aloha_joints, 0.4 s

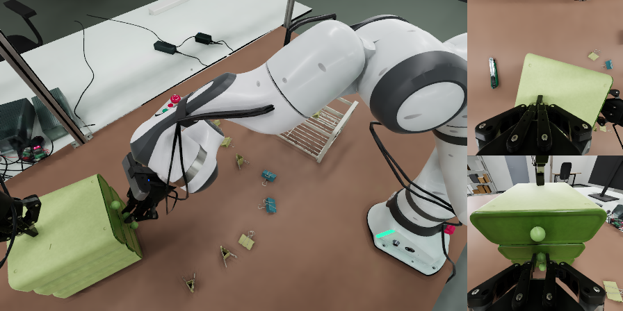R joints 28 39 18 -100 96 164 -125, 536 31 113, 21 76 -62, 96 -27 0, 26. L joints -16 24 -18 -92 7 115 -34, 581 197 234, -1 -1 -100, -1 -100 1, 0. Camera 153 3 780, 40 -39 -83, -70 -72 0
[-0.282, 0.426, -0.311, -1.612, 0.122, 2.014, -0.589, 0.00, 0.495, 0.673, 0.310, -1.742, 1.671, 2.863, -2.177, 0.30]

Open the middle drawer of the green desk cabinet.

[-0.282, 0.437, -0.310, -1.619, 0.124, 2.033, -0.590, 0.00, 0.497, 0.675, 0.306, -1.741, 1.672, 2.860, -2.178, 0.00]
